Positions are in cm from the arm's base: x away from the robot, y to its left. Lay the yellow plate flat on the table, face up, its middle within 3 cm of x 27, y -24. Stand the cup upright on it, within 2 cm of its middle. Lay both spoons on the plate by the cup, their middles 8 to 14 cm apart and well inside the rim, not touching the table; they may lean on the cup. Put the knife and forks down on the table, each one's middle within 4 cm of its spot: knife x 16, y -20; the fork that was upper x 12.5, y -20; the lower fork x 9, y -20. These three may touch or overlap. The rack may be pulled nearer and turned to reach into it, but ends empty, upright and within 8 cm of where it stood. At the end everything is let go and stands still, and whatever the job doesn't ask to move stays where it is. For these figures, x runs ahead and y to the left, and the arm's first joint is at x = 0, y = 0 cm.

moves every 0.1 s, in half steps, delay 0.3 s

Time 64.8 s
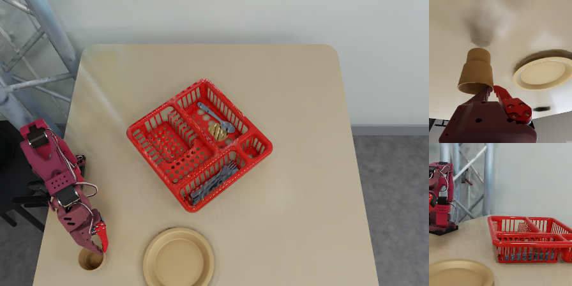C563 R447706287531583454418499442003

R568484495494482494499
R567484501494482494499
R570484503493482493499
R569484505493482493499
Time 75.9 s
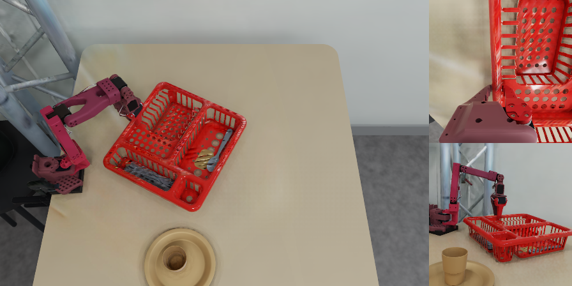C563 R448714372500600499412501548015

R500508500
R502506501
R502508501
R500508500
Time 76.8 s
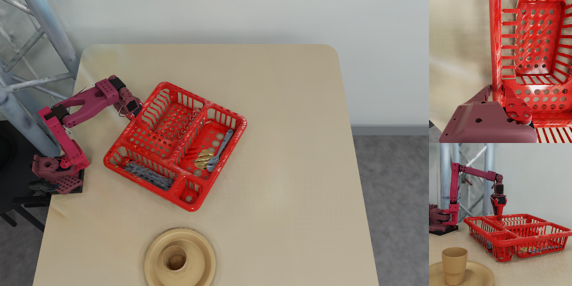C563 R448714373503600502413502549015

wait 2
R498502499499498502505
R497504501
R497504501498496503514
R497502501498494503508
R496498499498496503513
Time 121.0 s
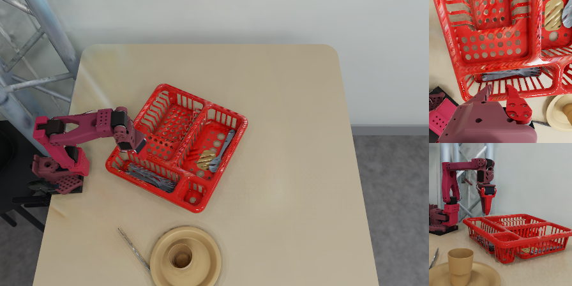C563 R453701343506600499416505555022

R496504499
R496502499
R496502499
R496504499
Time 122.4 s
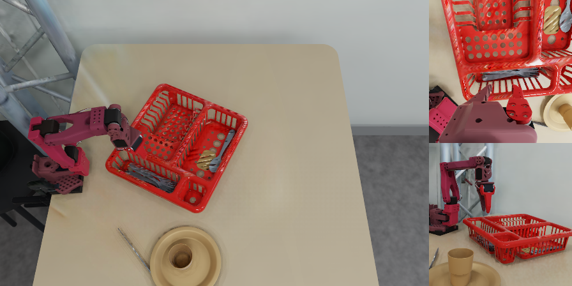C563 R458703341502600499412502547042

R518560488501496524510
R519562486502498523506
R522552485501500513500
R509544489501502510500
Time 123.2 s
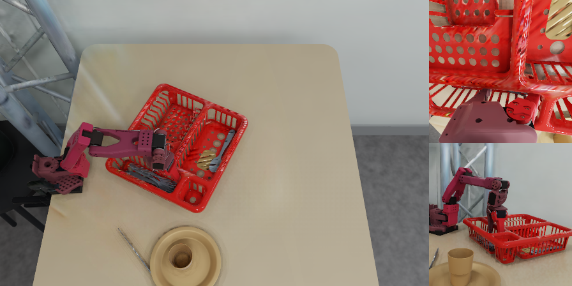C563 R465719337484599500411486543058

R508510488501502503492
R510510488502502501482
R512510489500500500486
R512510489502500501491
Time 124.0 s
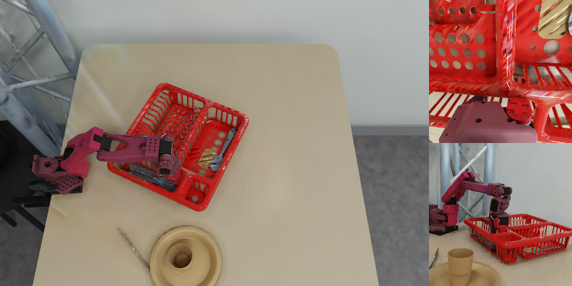C563 R469722336485599500411487543036

R500512493501500503490
R497512493501502503494
R497510493
R499508494
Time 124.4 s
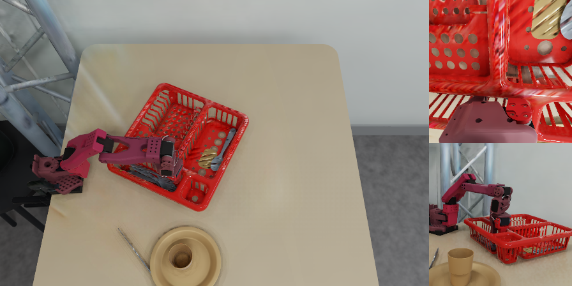C563 R471722335487599500410488543023

R499508494
R497508493
R496508495
R499506497
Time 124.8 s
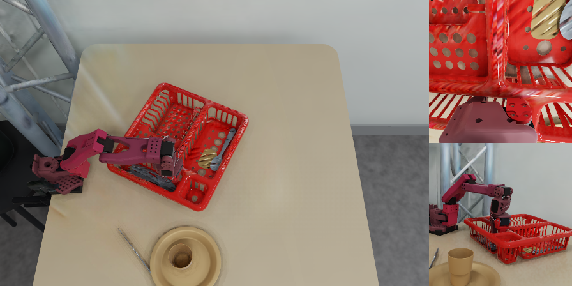C563 R471722335487599500411488543022

hold
hold
hold
hold
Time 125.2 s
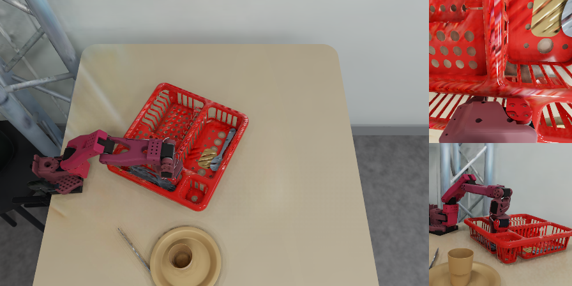C563 R470723335486599500411487544022

hold
R503492507499500497500
R506484513498500492500
R496480514498502496500
R487478513499504502500
R486470515
R486464515498502496500
R486462515497504493500
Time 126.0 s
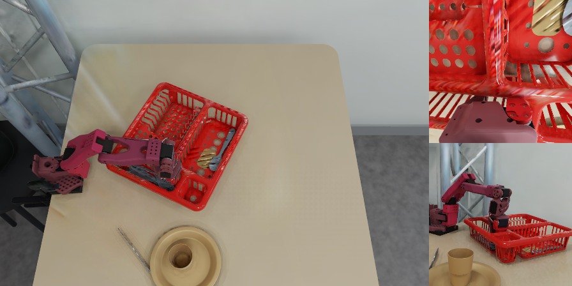C563 R469723335485599500412486545022

R486462515497504493500
R483462515498504492500
R485460516498502489500
R479460517498502489500
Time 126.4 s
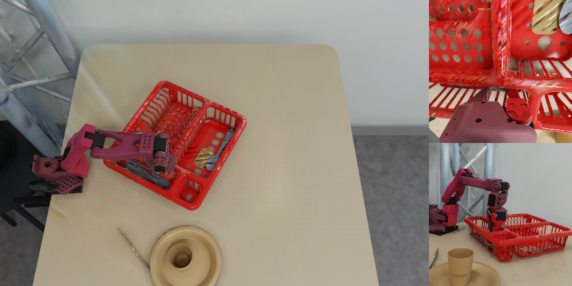C563 R466717337486599500413488548022

R475460517499502490500
R476460518500502486500
R480458520499502480500
R474462521499500483500
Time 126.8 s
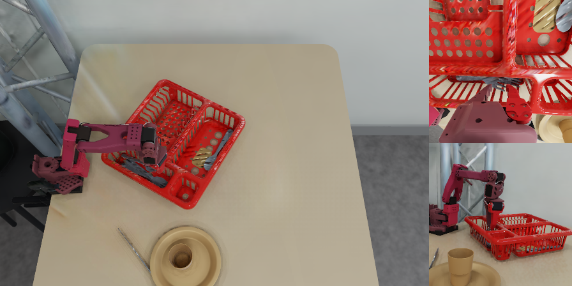C563 R461711339490600499414492551022

R467464521500500486500
R467466521502500482500
R467466521503500478500
R477478516502498487500
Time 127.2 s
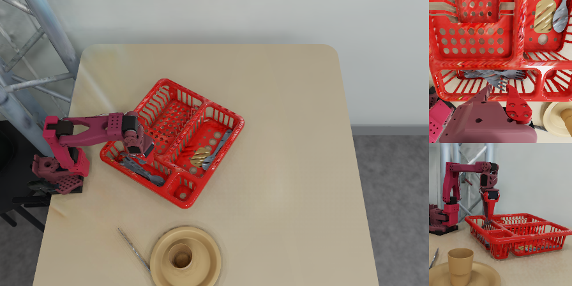C563 R456703342502600499415502553022

R490490508
R497494505
R497494505
R497492505
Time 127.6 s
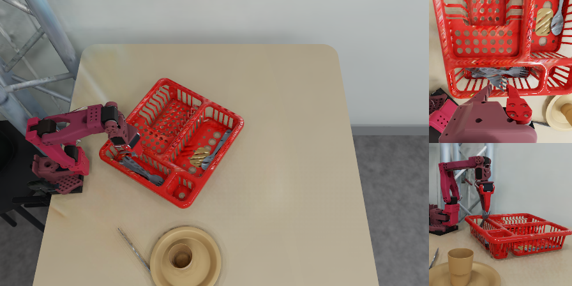C563 R453701344508600500415507553022

R497492505
R499494502
hold
hold
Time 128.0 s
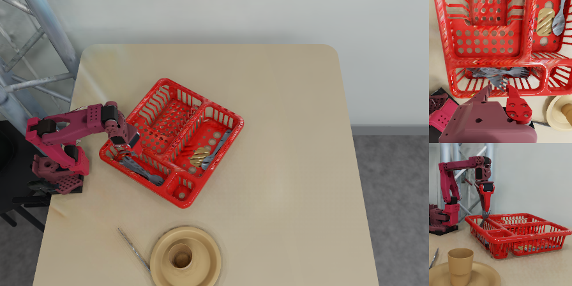C563 R452700345508600500415507552022

hold
hold
hold
R500498500501502498479
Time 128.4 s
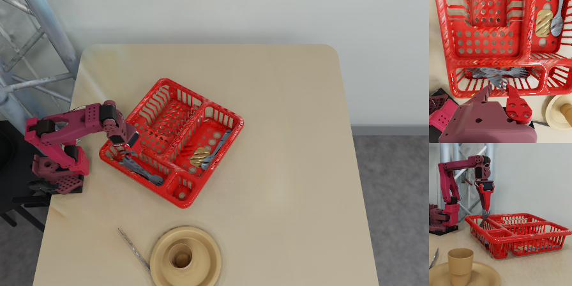C563 R452700345509600500415508552022

R502494501499502497479
R498482496502498487490
R497468491502496475500
R493468488501496472500
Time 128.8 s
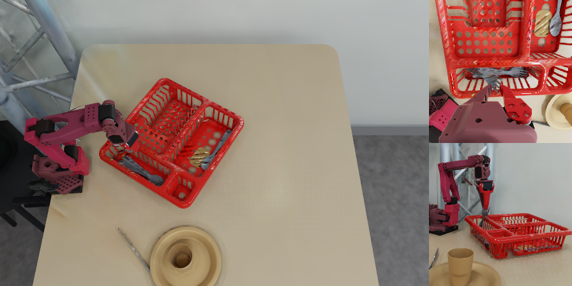C563 R452699345510600500416508553004

R490472486499496476500
R490470482499498473499
R492466480496498469499
R492464480495498468499
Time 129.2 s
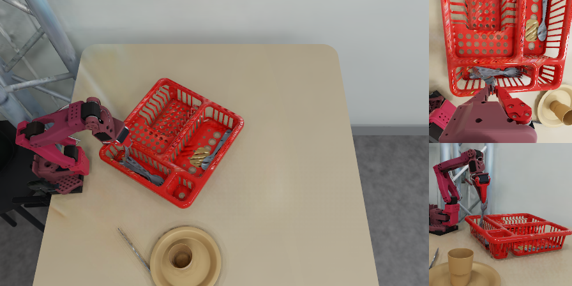C563 R450692344531595502417526550003

R494460480493500467499
R497458479492500468499
R497458479488500471499
R498462482489500476499
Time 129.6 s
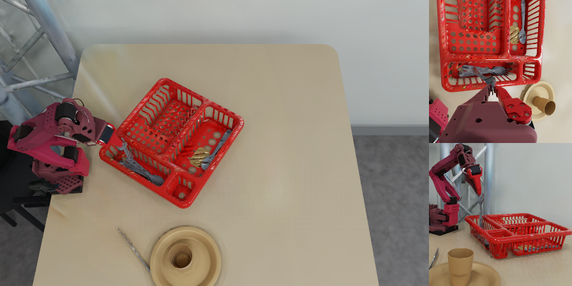C563 R449685341549587500423543547002

R501468484492502480499
R500482488495502489499
R500490493497502493499
R501494496
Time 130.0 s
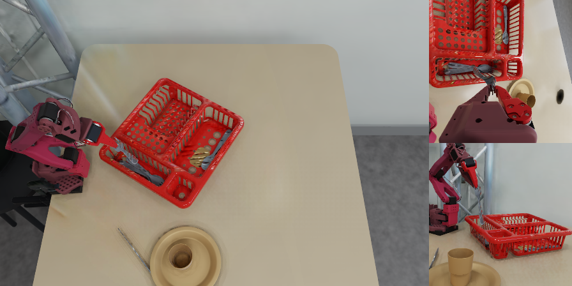C563 R448679338562578496431557543002

R501494496
R501494496
R501494496
R499496497
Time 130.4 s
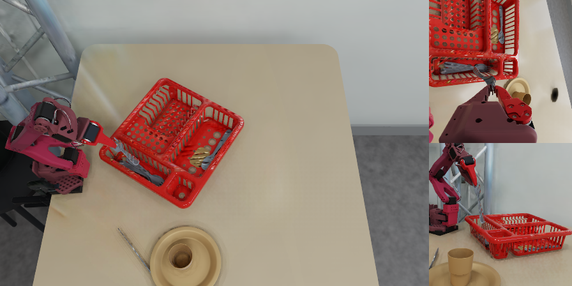C563 R448679337563578495431558543002

hold
hold
hold
hold
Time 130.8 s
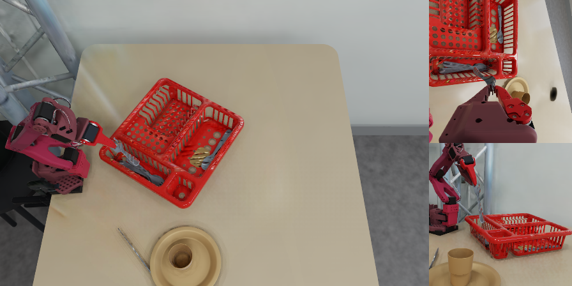C563 R448678337564577494432559543002

R509484482489500498499
R518468466479500496499
R523478450475504505499
R527494437475506517499
R522498445482506517499
R513506451482498520499
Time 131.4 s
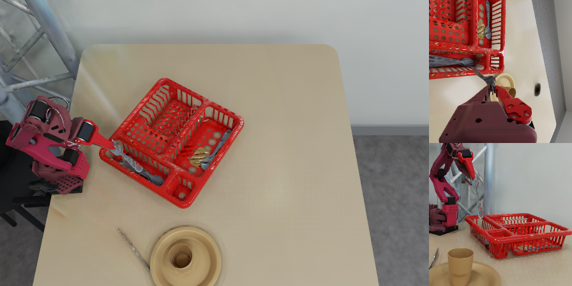C563 R451671329568571481436569532002

R509510446476492525499
R503516452477488528499
R498520460480484527499
R492526468483484530499
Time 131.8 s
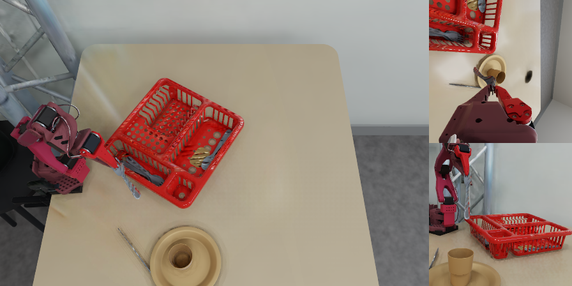C563 R453670318560573468427567517002

R490530472487482530499
R488532475488480533499
R485532478491478532499
R484532480492478531499
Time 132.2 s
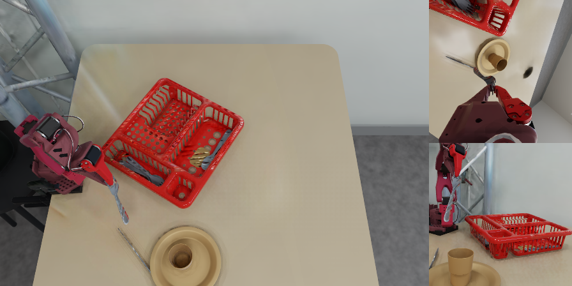C563 R450672312552576462416555495002

R483532482494478532499
R485532483496476531499
R485532483496476531499
R485532486497476529499
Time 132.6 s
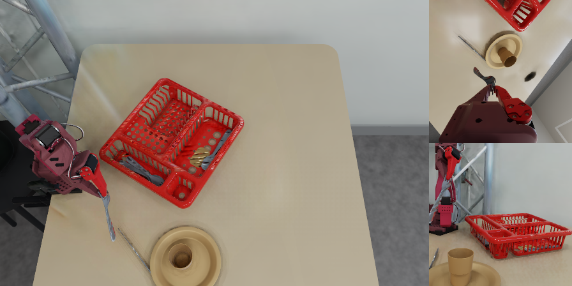C563 R447675308545580460411539476002

R485532486499476531499
R485530486499474531499
R486530488500472529499
R485532490503472528499
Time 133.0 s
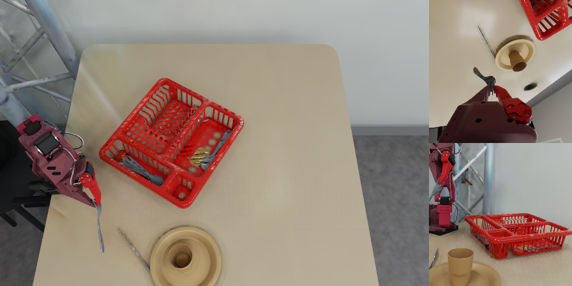C563 R443679305536584460413516454002

R487532491503472528499
R486530493504472527499
R487528494504470527499
R486530496505470525499
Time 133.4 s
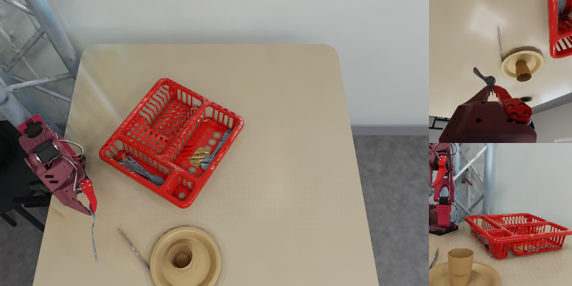C563 R440682303530587462423498436002

R486530496507470526499
R488528497506468523499
R489528498503470521499
R489530498498468518499
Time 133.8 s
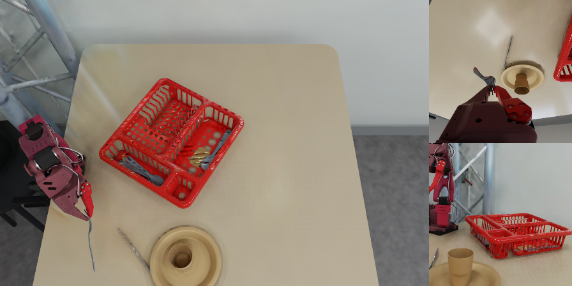C563 R437685301524590464442484420002

R489532498495468516499
R490532501492470512499
R490530501487470508499
R492532502486470507499
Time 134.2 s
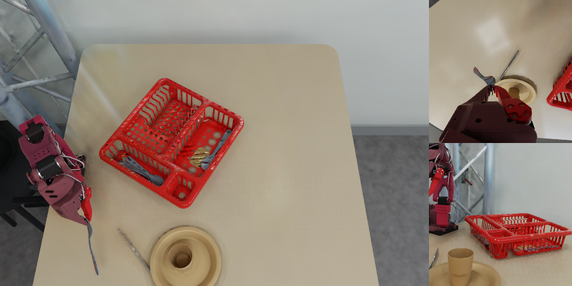C563 R435691301520593468466476409002

R492534504484470506499
R494536506481472504499
R497538505479474503499
R498538506477474502499
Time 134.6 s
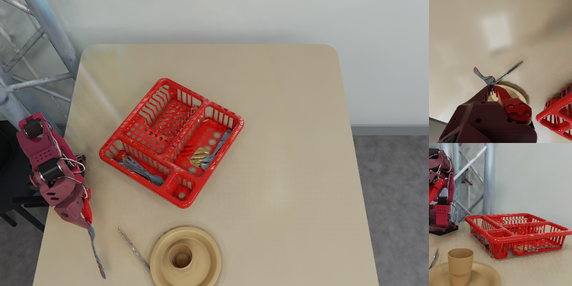C563 R434696301523589462486464408002

R499540509474474502499
R499542509476472503499
R499542509475474505499
R499550509482482502499
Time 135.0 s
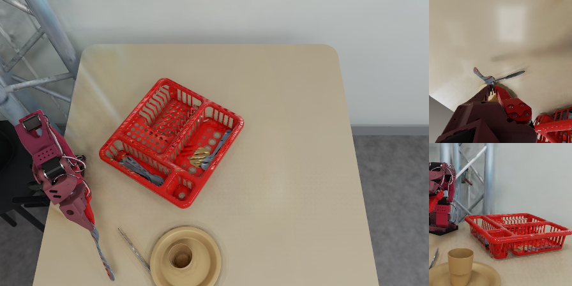C563 R433705301532580449506444417002

R499556509490492501499
R500538507
R497532508
R497536508
